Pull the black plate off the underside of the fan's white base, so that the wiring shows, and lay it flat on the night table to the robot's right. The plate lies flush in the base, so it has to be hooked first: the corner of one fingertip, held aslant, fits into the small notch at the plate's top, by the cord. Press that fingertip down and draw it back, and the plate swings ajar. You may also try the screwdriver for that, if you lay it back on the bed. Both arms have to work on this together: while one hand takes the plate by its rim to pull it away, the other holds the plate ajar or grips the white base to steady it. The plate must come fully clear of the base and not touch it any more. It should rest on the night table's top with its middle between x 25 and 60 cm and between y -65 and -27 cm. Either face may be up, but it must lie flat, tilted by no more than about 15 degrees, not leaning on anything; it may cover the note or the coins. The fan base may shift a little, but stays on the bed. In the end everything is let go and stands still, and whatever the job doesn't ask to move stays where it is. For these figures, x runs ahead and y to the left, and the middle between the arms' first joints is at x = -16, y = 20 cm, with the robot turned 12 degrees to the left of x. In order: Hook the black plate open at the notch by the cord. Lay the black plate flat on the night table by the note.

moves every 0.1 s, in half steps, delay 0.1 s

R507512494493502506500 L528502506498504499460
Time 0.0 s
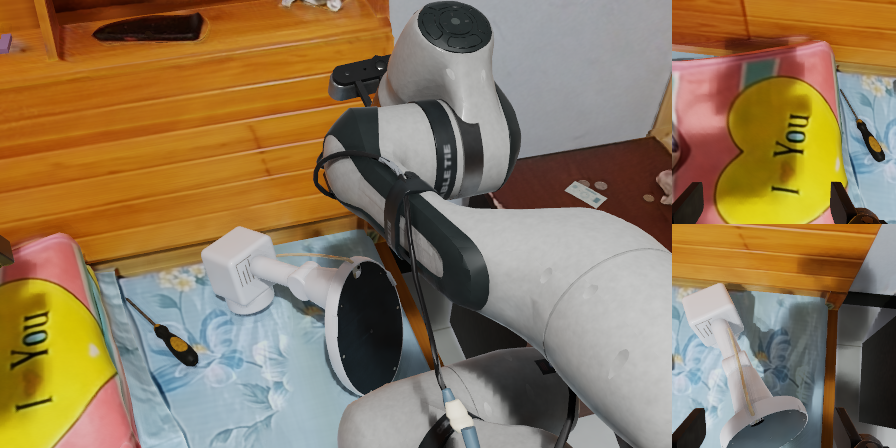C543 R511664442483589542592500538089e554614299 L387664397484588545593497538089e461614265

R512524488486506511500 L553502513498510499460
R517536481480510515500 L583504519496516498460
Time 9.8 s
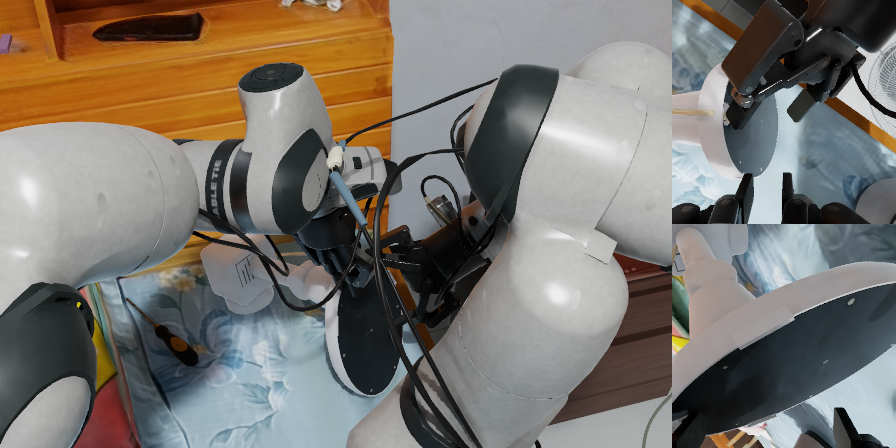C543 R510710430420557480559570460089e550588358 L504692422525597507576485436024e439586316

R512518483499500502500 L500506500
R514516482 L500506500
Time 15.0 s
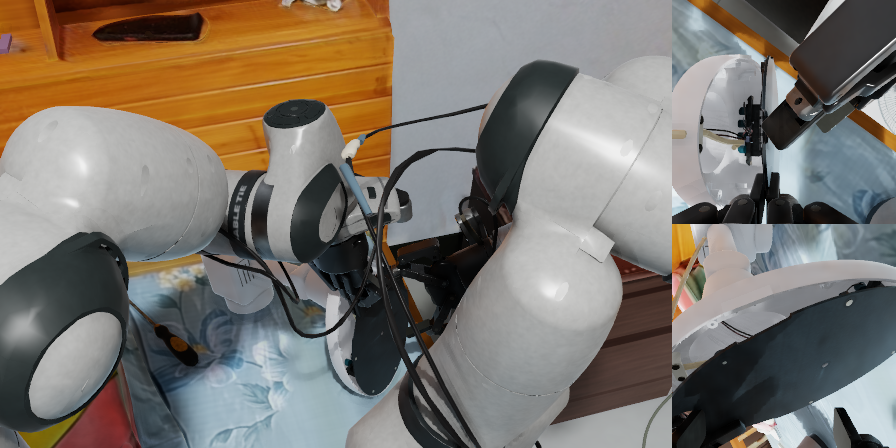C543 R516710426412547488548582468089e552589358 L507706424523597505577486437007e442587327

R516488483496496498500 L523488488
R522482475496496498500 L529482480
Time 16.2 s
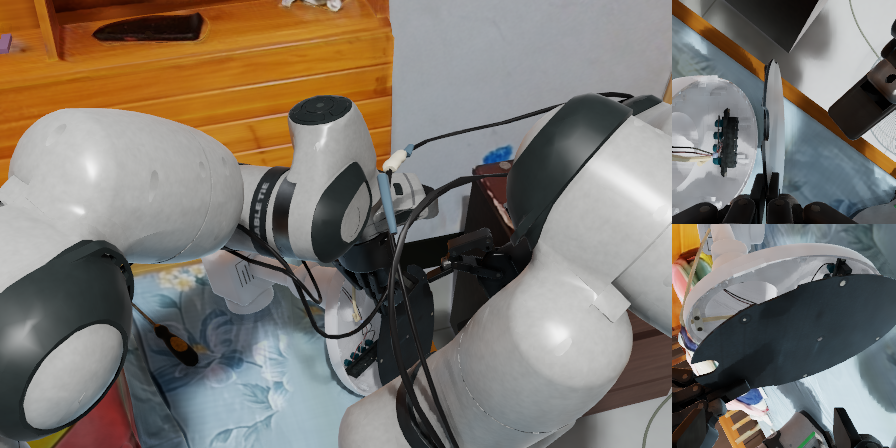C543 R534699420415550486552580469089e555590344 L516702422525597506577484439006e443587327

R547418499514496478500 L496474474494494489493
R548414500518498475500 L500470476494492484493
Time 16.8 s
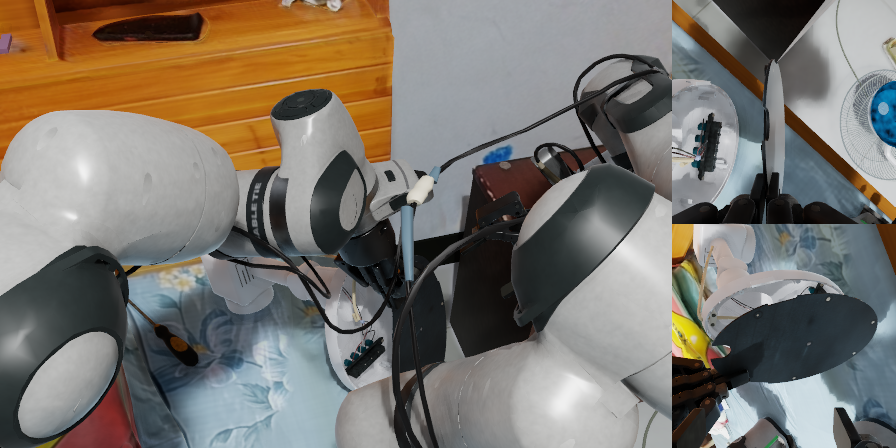C543 R546686423427568491568571482089e553594328 L519698422534594505581473449006e442587325

R545434496516498474500 L518466488492490474493
R552428501517498471500 L527464499493486471493
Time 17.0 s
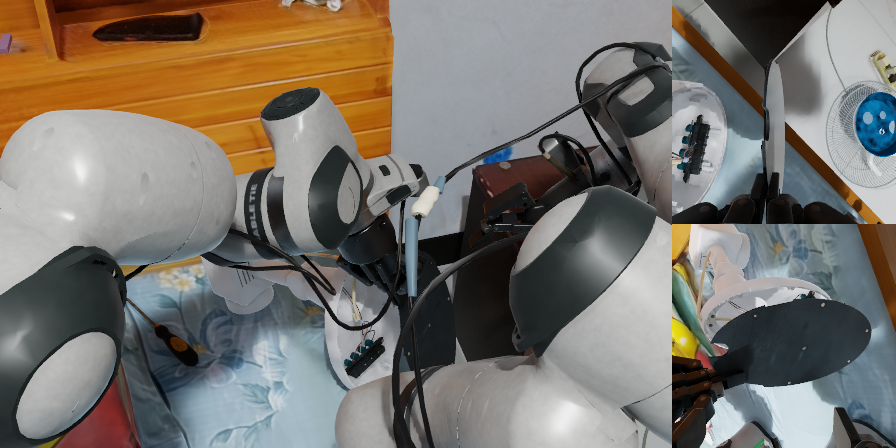C543 R550683424432573493573567486089e552595324 L521697422540591504582466454006e442587325

R558426502519498467500 L536460507492484468493
R548436500516498474500 L533466506494488473493
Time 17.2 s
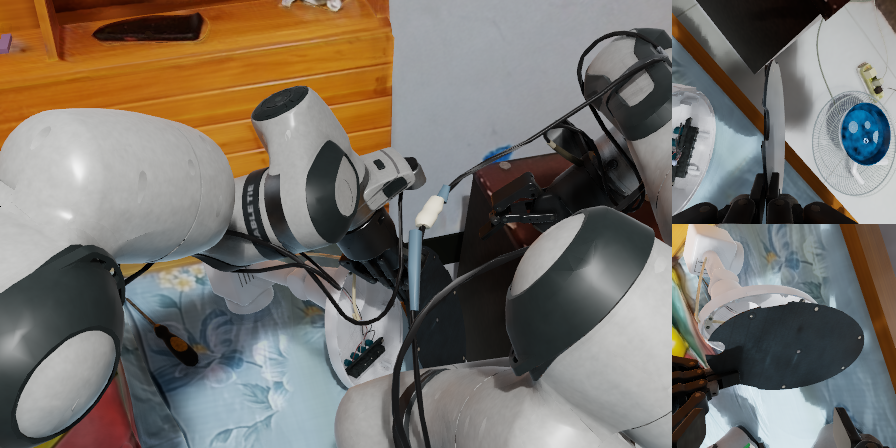C543 R552680425436577495577563489089e552596322 L523695422544590504582461457006e442587325

R555432505517498471500 L540470518495486472493
R563430506521498468500 L551474529495482467493
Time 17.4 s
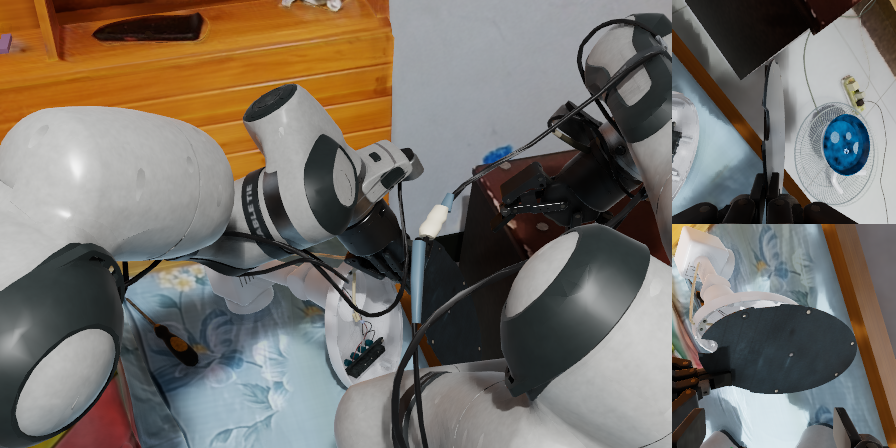C543 R557676426443582498582557494089e551598319 L526692423552586504581453464006e442587325

R553442504517500472500 L541480525497486472493
R557438510520500470500 L549486537496484470493
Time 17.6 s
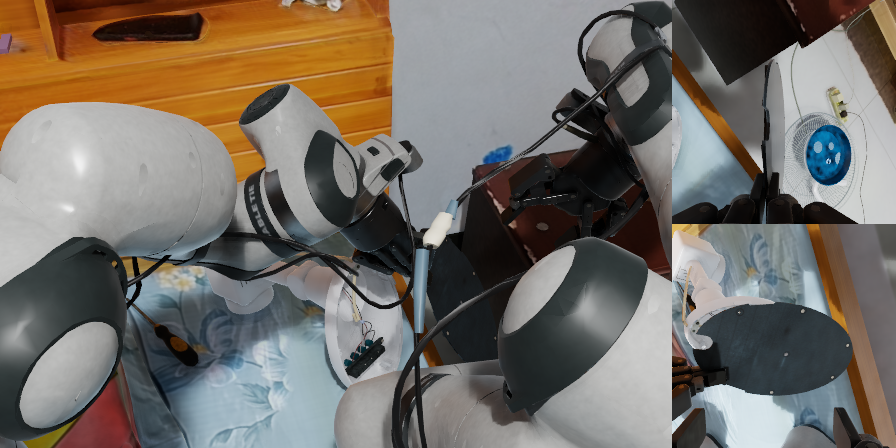C543 R560673426448585500585552497089e550598317 L529691425556583505579448468006e442587326

R566438514524498465500 L559484546495482467493
R553448513521500472500 L547486538499486473493
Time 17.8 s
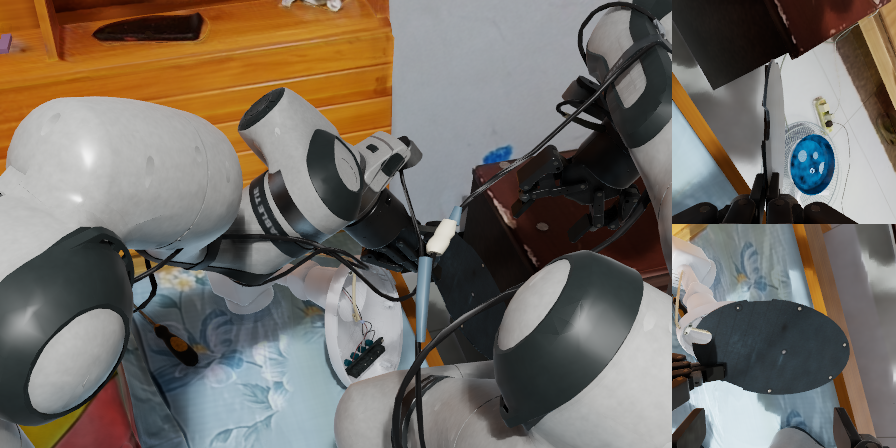C543 R565669427455589504589545500089e549599315 L534690428563578506576440475006e443587330

R557446514524498471500 L552490545499484473493
R563446517525496467500 L558490552498482471493
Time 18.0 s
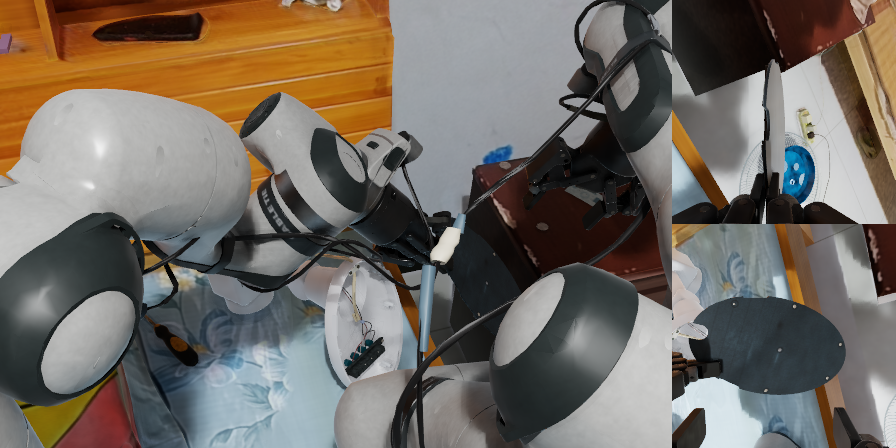C543 R569666429462592507592538503089e549600314 L538689431568573507573434480006e443588333

R557452514522498470500 L551490547499484473493
R557448514523496468500 L558494552499484473493
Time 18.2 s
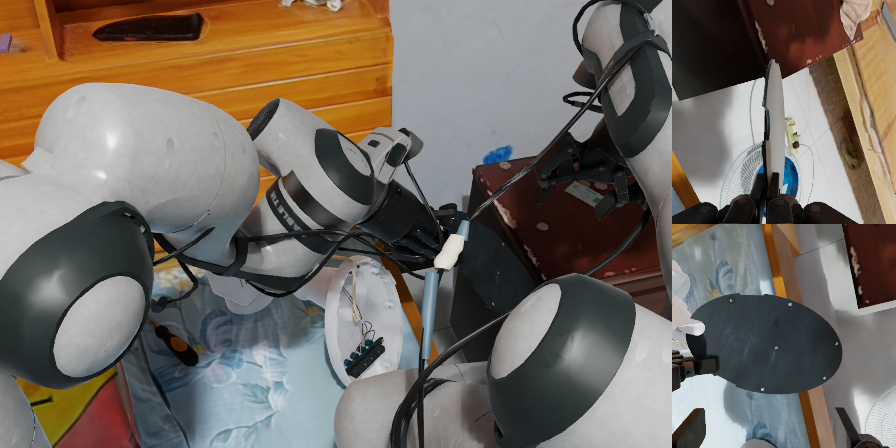C543 R573663431468594511595532506089e548601313 L542688434572568509569429485006e444589337

R561448516525496467500 L562498558497482472493
R557452514524496471500 L557498554500482476493
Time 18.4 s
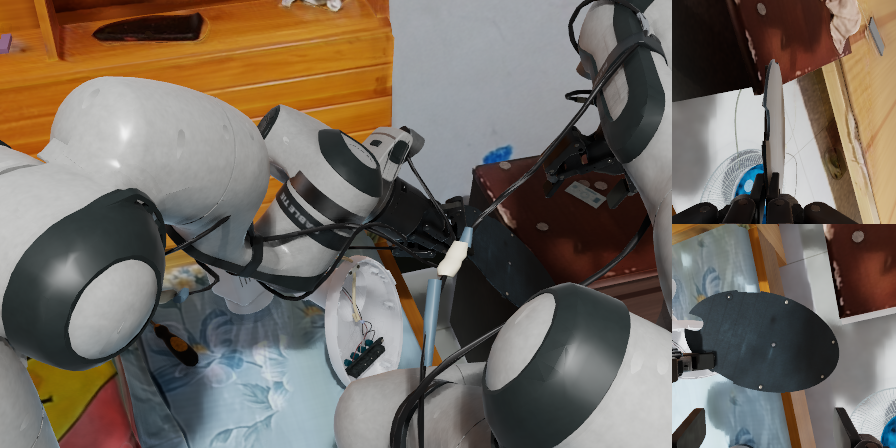C543 R575662432473595514596526507089e548601312 L545688437575565511566425489006e445590340

R557452514525496469500 L562502558501482474493
R558452517525496467500 L567504560499480473493
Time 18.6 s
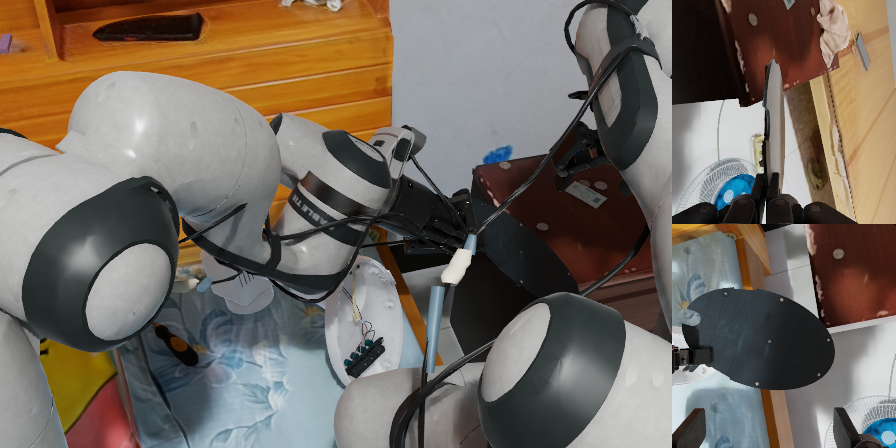C543 R580659434481596519598517510089e547602310 L550688442580559514560420496006e447592346

R554456515525496469500 L564504559500482476493
R547460512521496472500 L567510562500480476493
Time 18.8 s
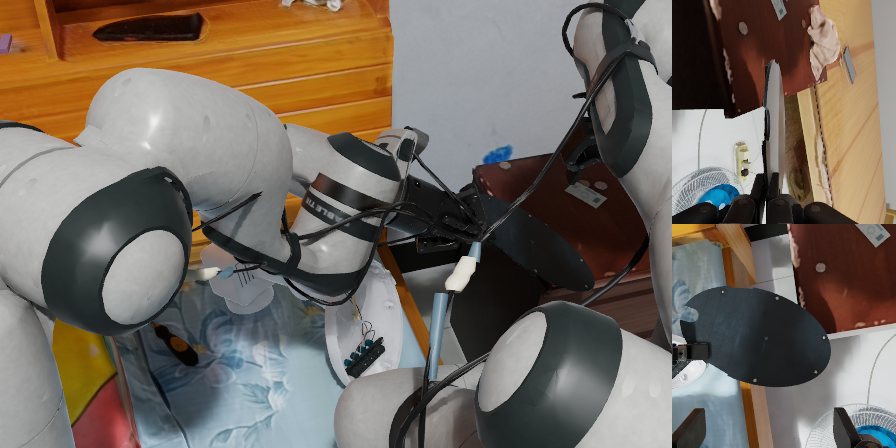C543 R583657435486596523599511512089e547602310 L554688444582554516555417499006e448593349

R542466510519496476500 L569514566501480474493
R536472507519498478500 L566514564500480476493
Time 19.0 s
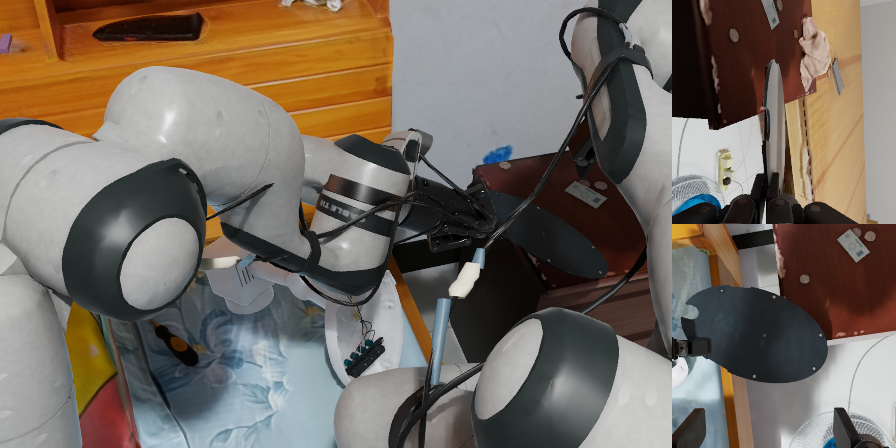C543 R587654437494596527599503514089e546603309 L560689450586548520548412505006e450597355

R531476505517498481500 L568520565502482481493
R525478502516498483500 L569522568502484486493
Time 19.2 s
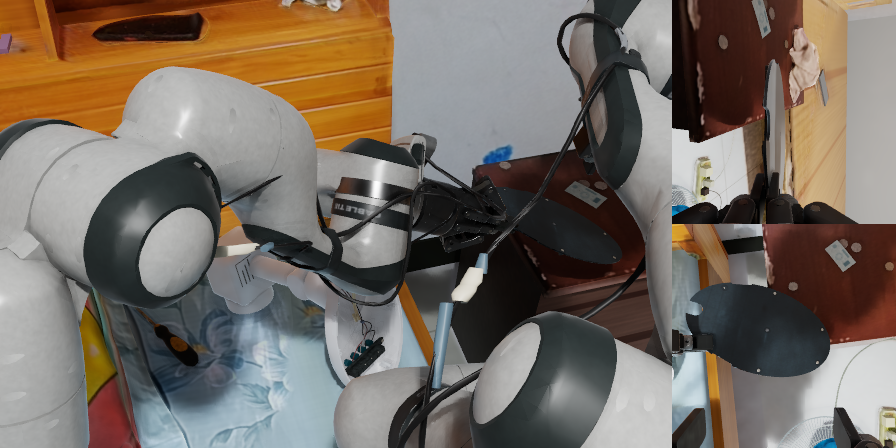C543 R590653439498595530599498514089e546603308 L564691454588542523541409510006e452600360

R522478501514498484500 L569522568504486486493
R514480498512500488500 L571528566506490492493
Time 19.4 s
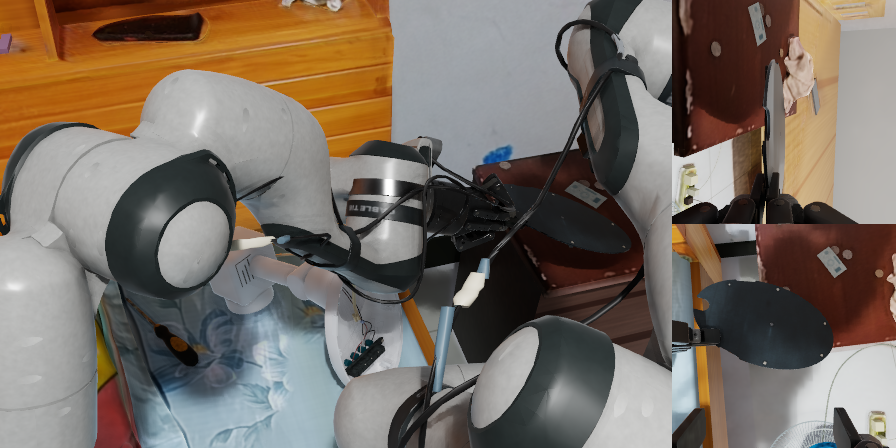C543 R591653439500595532599495515089e545603308 L568692457588539525538408512006e454603364

R510482493510500491500 L570534568508494497493
R508484492509500495500 L572536569508496501493
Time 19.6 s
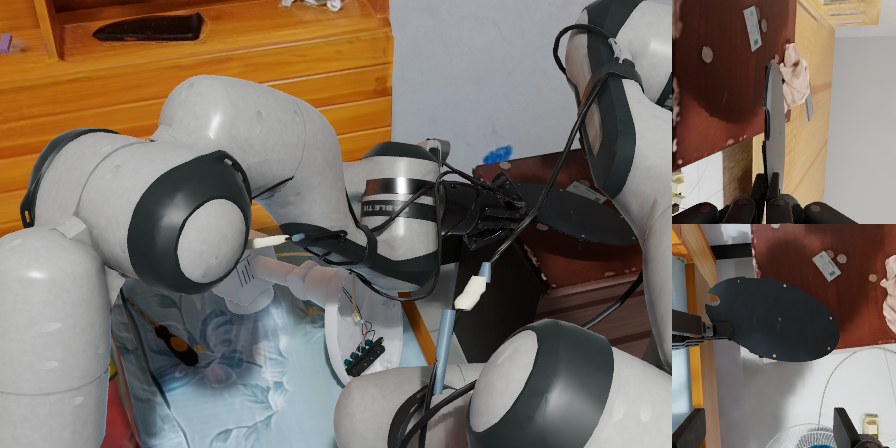C543 R592652440502594533599492515089e545603307 L574695463589536527533407514006e457608370

R508484492509500495500 L572542569510498502493
R508484492507502494500 L568544565509500504493
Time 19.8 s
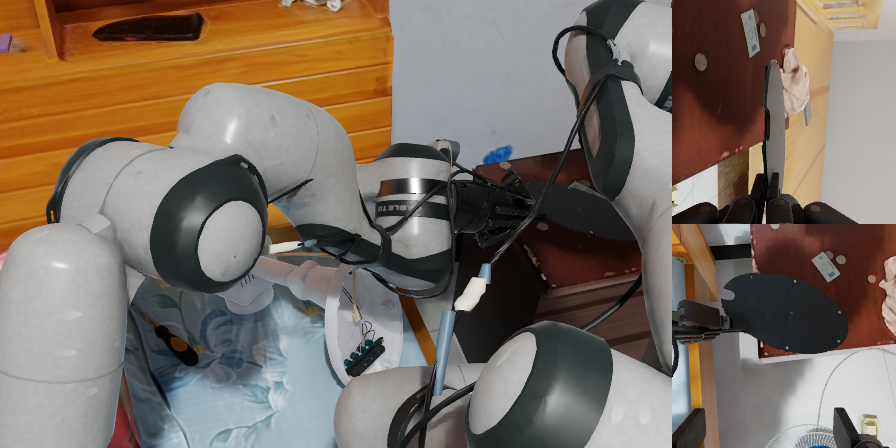C543 R592652440502594534598492516089e545604307 L579698467589535528532406515006e460614374

R508484492507502494500 L561542560507500505493
R504486491506502496500 L552536551507498505493
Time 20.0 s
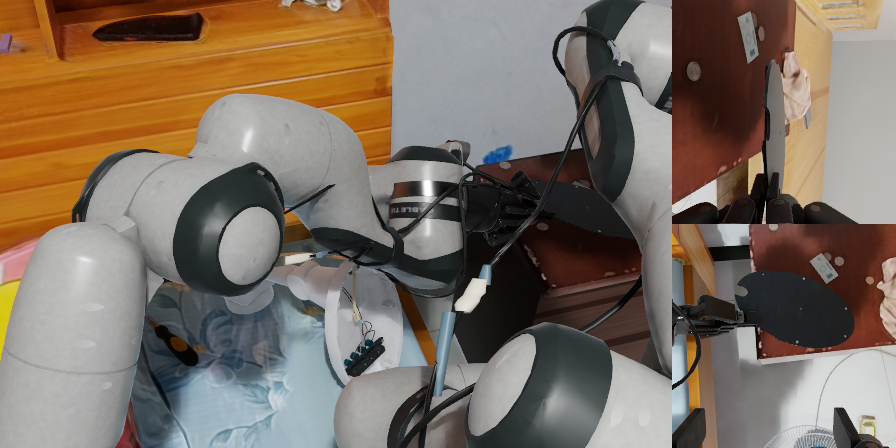C543 R593652440503594534598491515089e545604307 L583701471590535528532406514006e463620378

R501490494 L537520536507498505493
R500496496 L532512527507498505493
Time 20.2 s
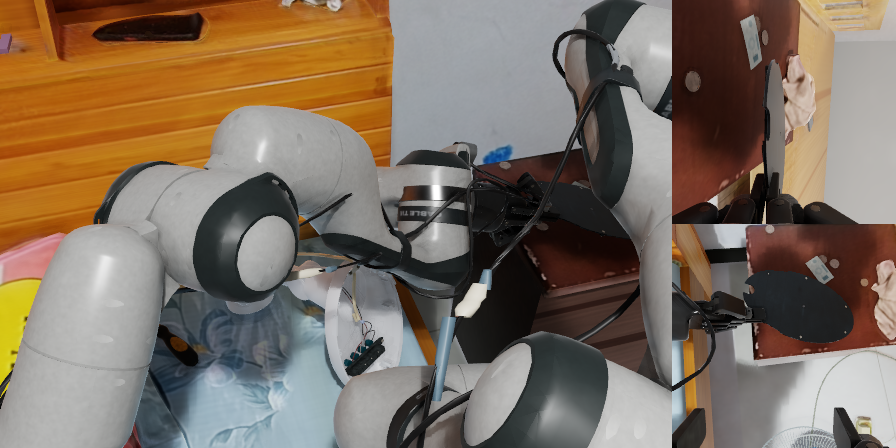C543 R593650439504593536598490515089e544605305 L586705475589535528532406514006e466625380

L528508521507500505493
L524508519507500505493
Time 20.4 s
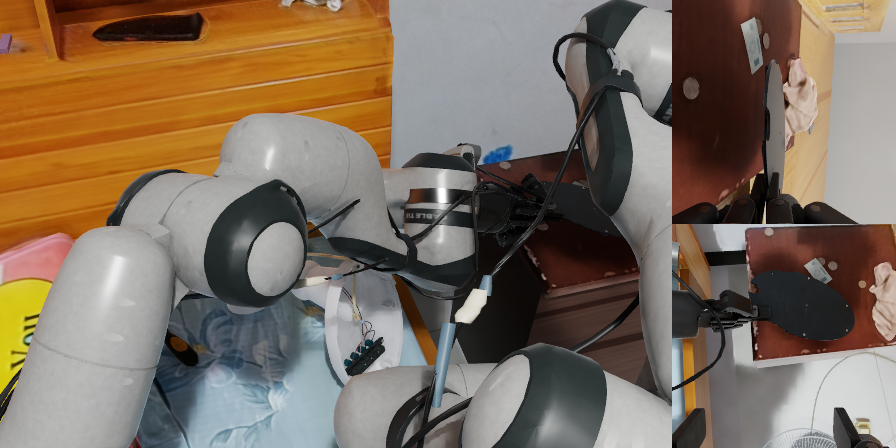C543 R593650439505593537598489515089e544605304 L588706476589535528532406514006e467627381

L523508517507500505493
L520510513505500504493
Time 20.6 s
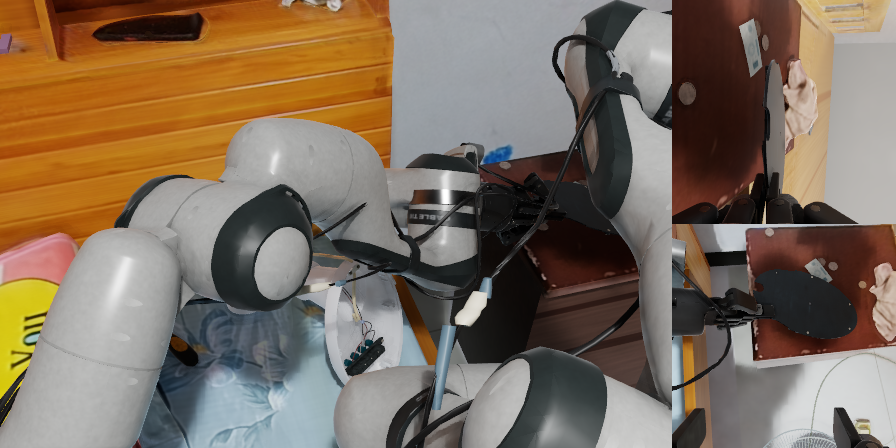C543 R593650439505593537598489515089e544606304 L590707478590534529532406513006e469630382

L519508511504500506493
L519506511506500507493
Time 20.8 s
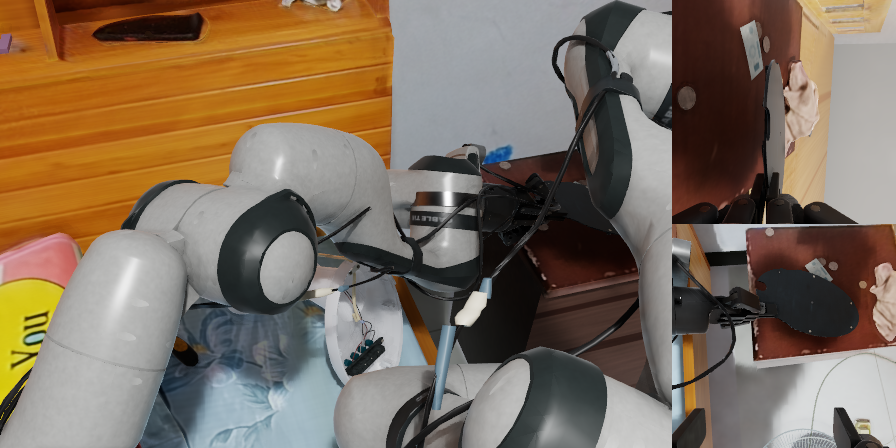C543 R593650439505593537598489515089e544606304 L591709479590534529531406514006e470632383

L519504511506500507493
L516502507507500505493
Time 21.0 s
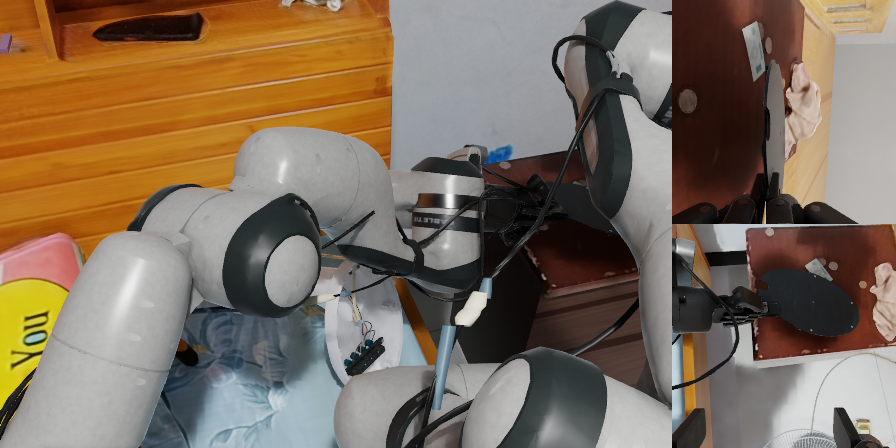C543 R593650439505593537598489515089e544606304 L592710480589534529532406514006e471634383

L514498504507500505493
L509496500507500505493
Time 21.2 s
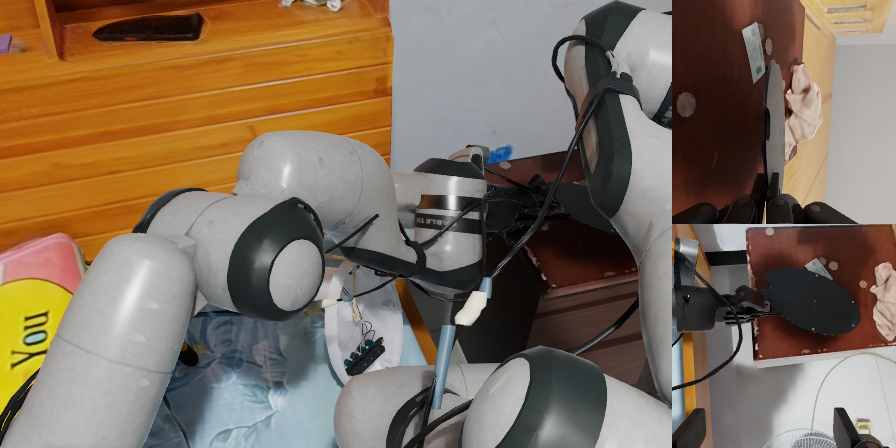C543 R593650439505593537598489515089e544606304 L592710481589534529532406514006e471635383

L507494499506500507493
L506492496506500507493
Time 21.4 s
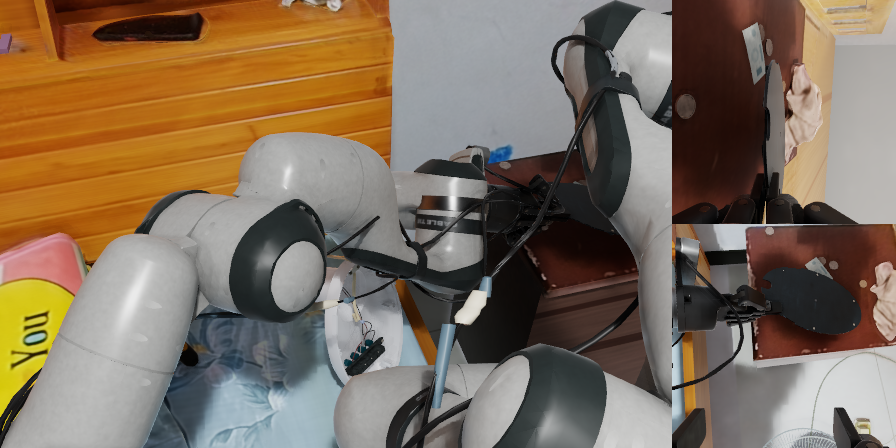C543 R593651439505593537598489515089e544606304 L593711481589534529531406514006e472636383

L506492496506500507493
R502496501 L505492493504502506493
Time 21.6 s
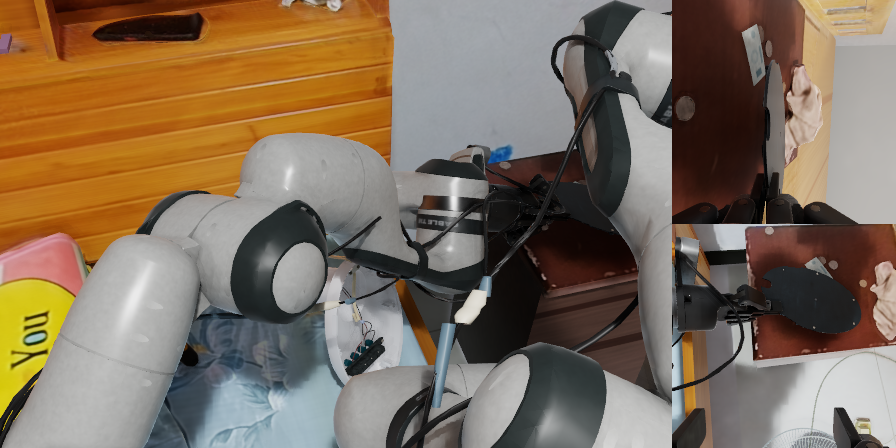C543 R593651439505593537598489515089e544605304 L593711481589535529532406513006e472636383

L502494495
L497494497
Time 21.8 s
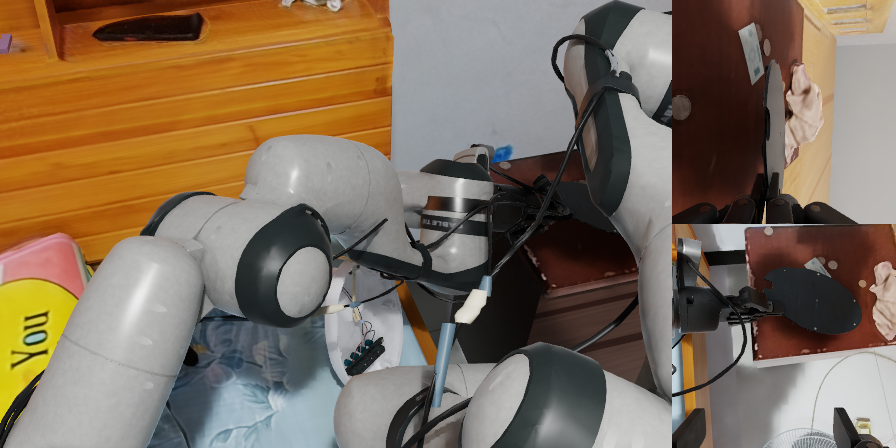C543 R593650439505593537598489514089e544605305 L594710481589535529533406512006e473636383

L495496498
L493496497
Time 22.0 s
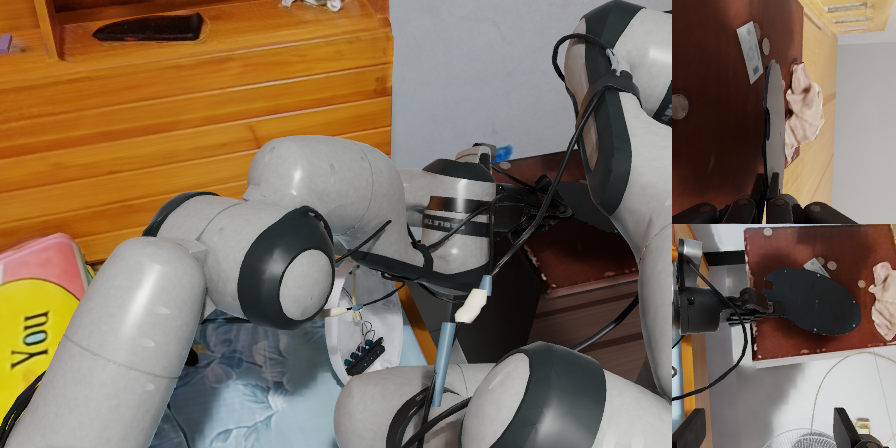C543 R593650439505593537598489514089e544605305 L594710481589536529534407511006e474636382

L495500496
L496502494
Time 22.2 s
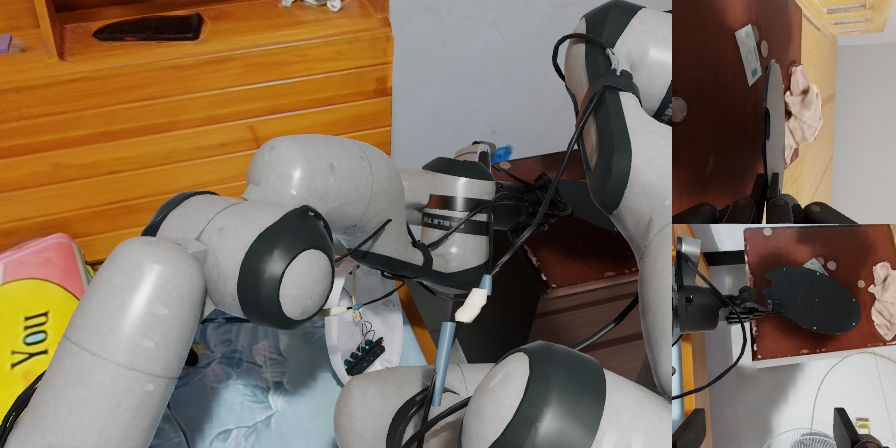C543 R593650439505593537598489514089e544605305 L594710481589536530534407511006e474636382

L497504492
L496502494
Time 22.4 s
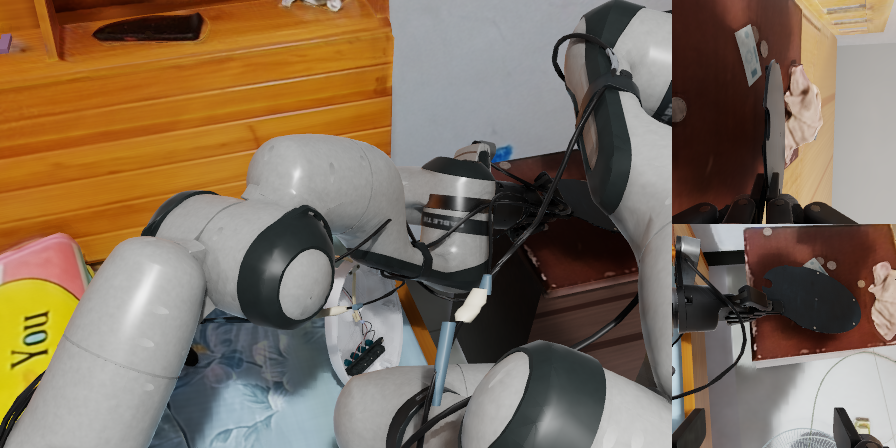C543 R593650439505593537598489514089e544605305 L594709481589536530534407511006e474636382

L497500497
L496500498
